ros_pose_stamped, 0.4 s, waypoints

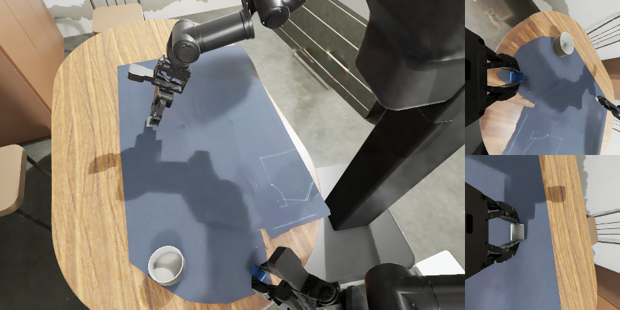R 569 -317 20, 49 -3 -87, -6 -100 0, 49. L 294 273 21, 40 -47 -79, -76 -64 -1, 27. Camera 390 397 749, -10 -57 -82, -99 17 1
right_pose: {position: {x: 0.5687, y: -0.3168, z: 0.0204}, orientation: {x: 0.967, y: -0.029, z: 0.254, w: 0.008}}
right_gripper: {position: 0.0490}
left_pose: {position: {x: 0.2945, y: 0.2726, z: 0.0213}, orientation: {x: 0.857, y: -0.399, z: 0.297, w: 0.135}}
left_gripper: {position: 0.0271}

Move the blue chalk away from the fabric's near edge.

right_pose: {position: {x: 0.5724, y: -0.3122, z: 0.0127}, orientation: {x: 0.967, y: -0.027, z: 0.254, w: 0.009}}
right_gripper: {position: 0.0656}
left_pose: {position: {x: 0.2996, y: 0.2748, z: 0.0159}, orientation: {x: 0.856, y: -0.400, z: 0.298, w: 0.136}}
left_gripper: {position: 0.0454}
